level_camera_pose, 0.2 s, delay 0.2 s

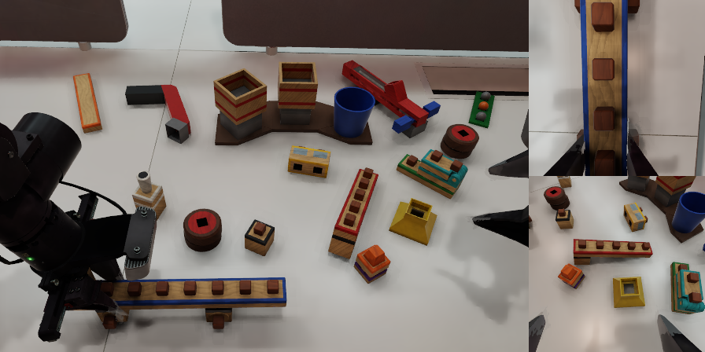R 272 390 334, -68 62 39, 50 2 86, 88. L -168 480 254, 35 94 0, 2 -1 -100, 31. Camera 533, 2 74 68, 100 -2 0
R568597333432562539550502586088 L458620314535594500502499400031

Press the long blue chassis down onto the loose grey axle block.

L458621314534594500502499400000
